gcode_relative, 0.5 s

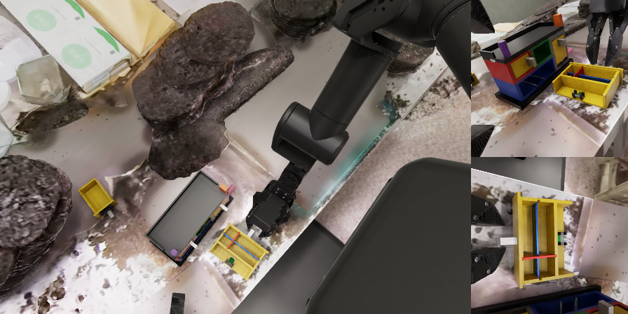R 218 -48 32, -7 49 -87, 99 13 0, 29. L 228 197 129, 59 -59 -56, -25 52 -82, 108. Camera 178 68 946, 22 -23 -95, -72 -69 0

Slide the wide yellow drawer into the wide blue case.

T1 G91 G1 X-1.3 Y5.6 Z-9.8 A-0.2 B0.1 C0.1 S0.0
